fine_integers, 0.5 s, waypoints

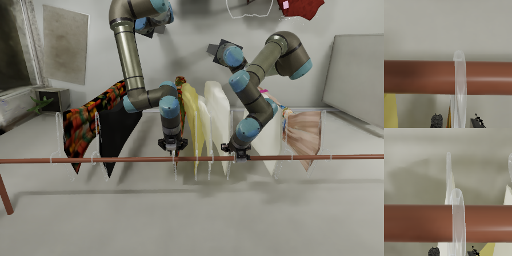R -399 -370 1045, -64 -22 -74, -34 94 1, 22. L -494 -109 1047, -83 -30 -47, -34 94 0, 22. Camera -7 -1 2011, -33 -14 -93, 34 -94 2
-39904,-37029,104526,4155,-23726,1512,2231,-49377,-10902,104705,3563,-20333,2171,2223

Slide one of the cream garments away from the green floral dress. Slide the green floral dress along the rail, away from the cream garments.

-40265,-37235,104015,4161,-23722,1516,2243,-49944,-11086,104301,3572,-20330,2163,2243
